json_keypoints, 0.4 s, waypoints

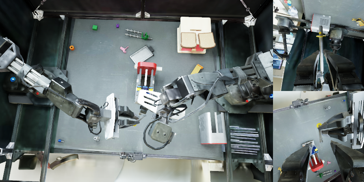R -172 -26 359, -20 39 -90, 26 90 34, 38. L -186 7 297, -5 -78 -62, 98 9 -19, 7. Camera -277 1 1035, 26 2 -97, 4 -100 -1
{"right": {"points": [-148.3, -73.2, 466.4, -179.7, -52.2, 348.9, -164.6, 0.0, 368.4]}, "left": {"points": [-179.2, 100.9, 371.7, -172.3, 8.3, 294.5, -199.0, 6.0, 299.7]}}

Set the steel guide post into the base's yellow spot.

{"right": {"points": [-152.5, -63.0, 444.3, -183.7, -41.9, 326.8, -168.7, 10.2, 346.3]}, "left": {"points": [-179.0, 100.9, 371.6, -175.8, 8.0, 295.0, -195.4, 6.3, 298.9]}}
